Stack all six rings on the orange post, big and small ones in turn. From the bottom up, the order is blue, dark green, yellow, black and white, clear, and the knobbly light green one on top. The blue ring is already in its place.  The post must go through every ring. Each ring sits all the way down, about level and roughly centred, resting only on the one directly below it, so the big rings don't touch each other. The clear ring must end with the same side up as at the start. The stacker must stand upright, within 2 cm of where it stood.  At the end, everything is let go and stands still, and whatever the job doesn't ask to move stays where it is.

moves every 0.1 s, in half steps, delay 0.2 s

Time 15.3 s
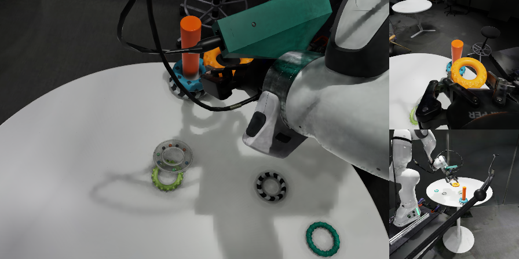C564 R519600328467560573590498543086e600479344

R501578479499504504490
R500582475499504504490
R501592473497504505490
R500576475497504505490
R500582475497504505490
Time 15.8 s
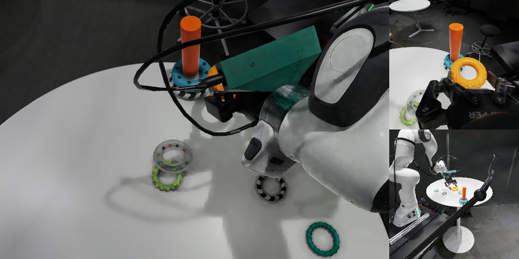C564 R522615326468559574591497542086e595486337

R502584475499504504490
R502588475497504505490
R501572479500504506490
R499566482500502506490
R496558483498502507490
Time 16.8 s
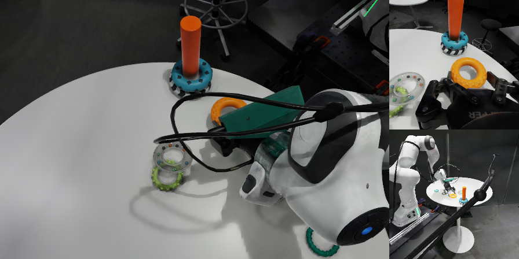C564 R524636322468559574591497542086e589499326

R492528494498502507490
R492528494498502507490
R492528494497502505490
R492522494497502505490
R492518494497502505490
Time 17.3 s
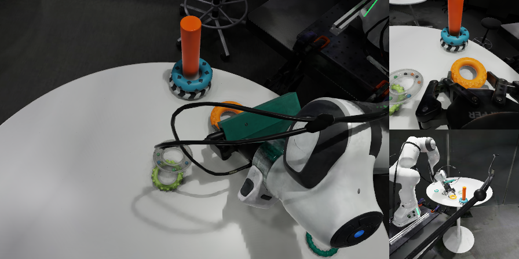C564 R524640321468559574591497541086e588501325

R493516496498502507490
R493512496498502507490
R493510496497502505490
R493508496
R493508496
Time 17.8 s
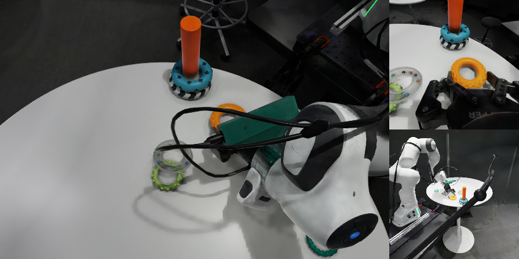C564 R524641321468559574591497541086e588503324

R493506498499500504514
R494506500
R494504500
R494500500
R494498500
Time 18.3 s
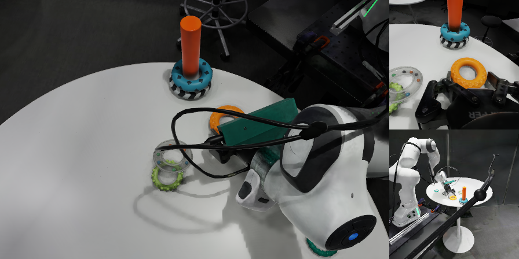C564 R524642321468560574592499540088e588504324

R494498501
R496498501
hold
hold
hold
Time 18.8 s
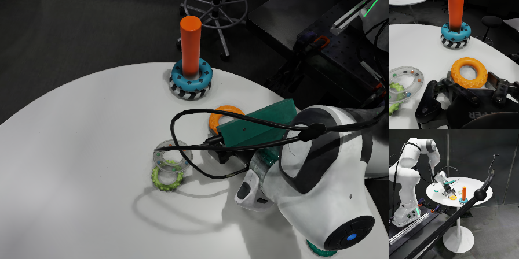C564 R523642320467559574591499541088e588504323

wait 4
R509490485
R515482469
R530474447
R542468431500498500500
R559468425502498500500
R571470422503496497500
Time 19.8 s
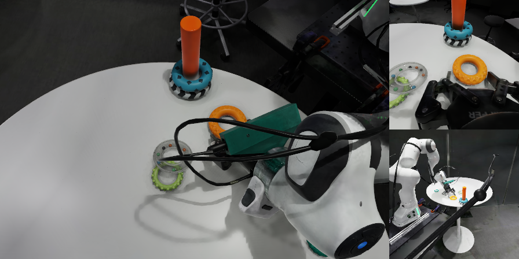C564 R525641313463560571589501545088e590504322

R572472428503496497500
R573474432503496497500
R572474434503496497500
R570476435503496497500
R571476432503496497500
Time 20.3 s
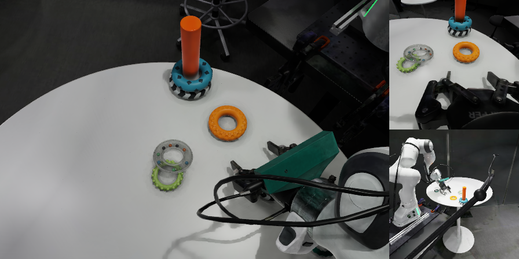C564 R535639299458559568586502552088e596504318

R571478432503496497500
R571480432503496497500
R571484432505496497500
R571486432505496497500
R569488433505496497500
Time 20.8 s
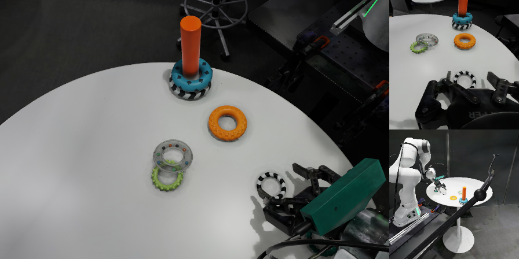C564 R547636284451559564580502560088e603505315

R569490433505496497500
R571490430505496497500
R569490433507496494500
R566490436507496494500
R560492443507498494500
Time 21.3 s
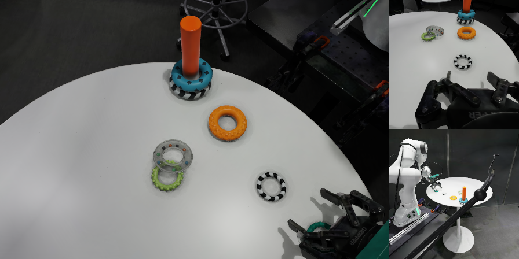C564 R557635271446559560576504565088e608507311

R552492454509498494500
R544494462509500494500
R536494472508502492500
R532494479508502492500
R527494485508502492500
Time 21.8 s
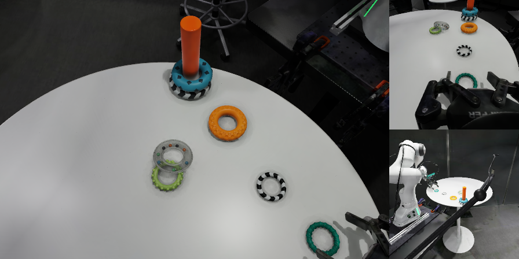C564 R565634260442558556572505569088e612511308

R526494489508504492500
R527494491508504492500
R527492491508504492500
R527492491508502492500
R526492495508504492500
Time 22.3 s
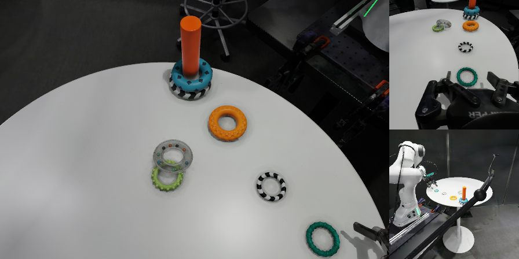C564 R568634257441559555571505570088e614513307

R521494501510504491500
R518494506510504491500
R516496506508506492500
R515494509508506492500
R515494509508506492500
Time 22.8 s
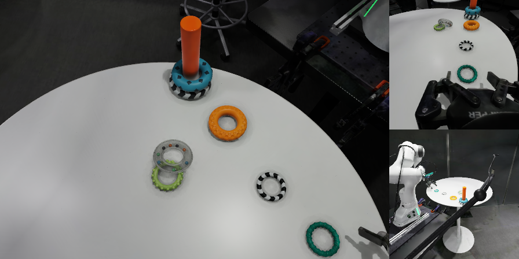C564 R569634255440558555570505571088e615514306

R512494505506504492500
R509498502505504495500
R505500503
hold
R499504502
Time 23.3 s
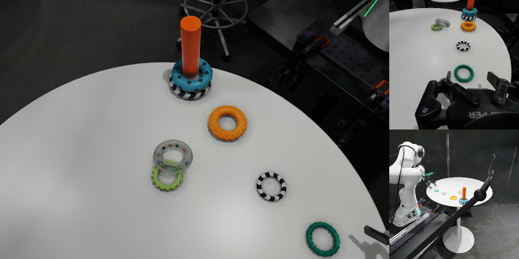C564 R571633256443558558572500570088e615514306

hold
hold
hold
hold
hold
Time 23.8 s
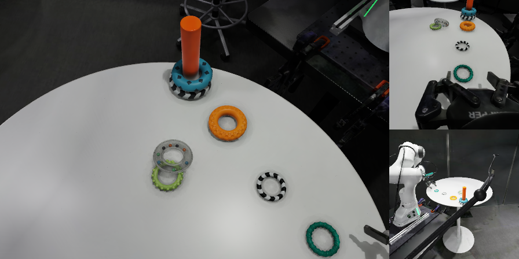C564 R571633256444558559572499569088e614515306

hold
R487510507
R478522512
R476522512
R472530513
R474532511
R473532509497494503500
R477530506495494503500
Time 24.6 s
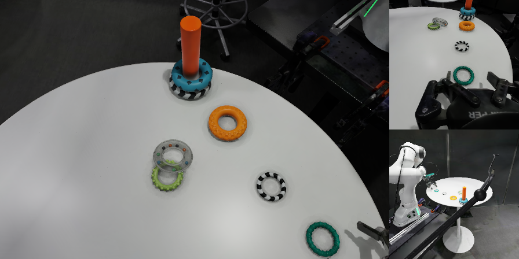C564 R569636259446558561574498568088e613516306

R478526504495494503500
R478522504495494505500
R480520503495494505500
R480522503495494505500
R482520503495494505500
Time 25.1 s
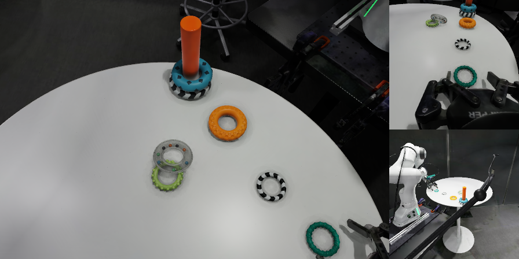C564 R567640260446558561574497567088e611518305

R482518503495494505500
R484512500495494505500
R485510498495494505500
R485506498493494506500
R485506498493494506500
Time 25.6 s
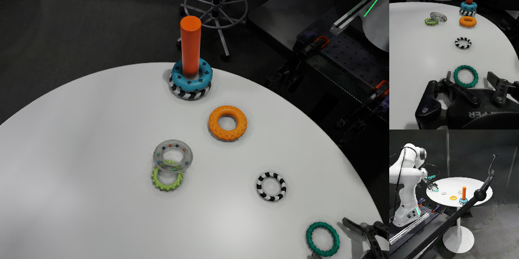C564 R566642261447558561574497567088e611519305

R485506498495494505500
R488504501495496505500
R494502501497496503460
R499498502499498502460
R500494502500498502460
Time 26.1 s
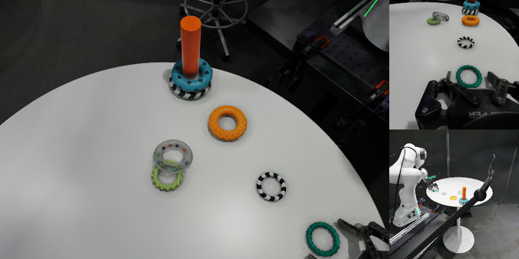C564 R564643260444558559572500569081e611519305

R502492501500500500460
R505496503500500500460
R504498501500500500460
R504496501500500500460
R502496500500500500460
